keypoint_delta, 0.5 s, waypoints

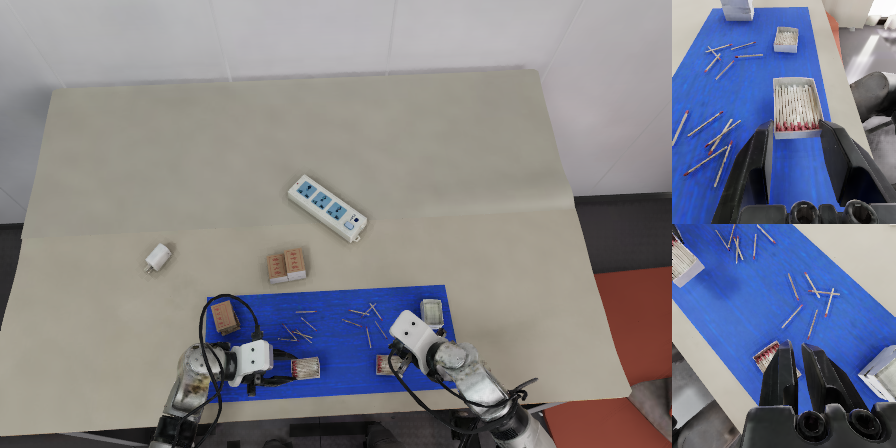R 114 935 217, -51 77 38, 60 1 80, 7. L -72 965 181, 88 47 5, 6 -1 -100, 31. Camera 1020, 1 90 44, 100 -1 0

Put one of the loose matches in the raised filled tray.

R470521544497508470497508485 L500500500500500504500500495
